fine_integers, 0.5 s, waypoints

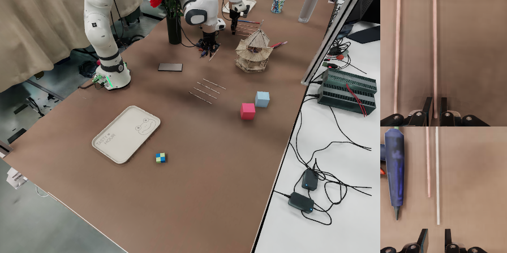R 389 -97 65, 0 10 -99, 100 1 0, 24. L 406 296 15, 10 2 -99, 17 -98 0, 14. Camera 857 -1141 858, -30 50 -81, 87 49 -2
38868,-9693,6477,-21576,-21794,-1081,2395,40632,29565,1510,-31120,-2740,-1627,1396

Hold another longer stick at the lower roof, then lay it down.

40234,-10440,8687,-21188,-21423,-1870,2629,39764,28687,4455,-31160,-990,-1820,21
